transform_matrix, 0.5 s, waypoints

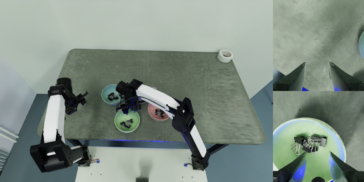R 246 72 102, -7 10 -99, 41 -90 -12, 32. L 238 345 163, 24 0 -97, 65 -74 16, 35. Camera -162 34 922, 56 0 -83, 2 -100 1
right matrix: 0.910 0.409 -0.070 0.246 0.414 -0.905 0.100 0.072 -0.022 -0.120 -0.993 0.102; gripper: 0.032
left matrix: 0.721 0.651 0.238 0.238 0.671 -0.741 -0.004 0.345 0.174 0.163 -0.971 0.163; gripper: 0.035

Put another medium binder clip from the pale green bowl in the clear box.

right matrix: 0.898 0.437 -0.059 0.220 0.441 -0.893 0.095 0.089 -0.011 -0.111 -0.994 0.102; gripper: 0.034
left matrix: 0.721 0.650 0.239 0.238 0.670 -0.742 -0.005 0.345 0.175 0.164 -0.971 0.163; gripper: 0.034
